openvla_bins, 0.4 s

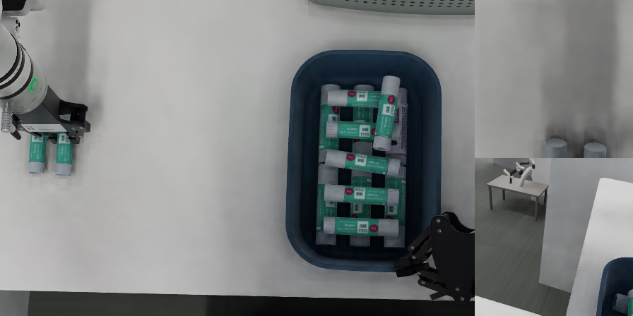R 176 113 818, -74 25 62, -28 -96 6, 3. L -208 -29 936, 11 30 95, 99 0 -11, 18. Camera 903, -12 -18 -98

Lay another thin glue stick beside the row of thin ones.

128 128 128 128 128 128 0 127 128 128 128 128 128 115
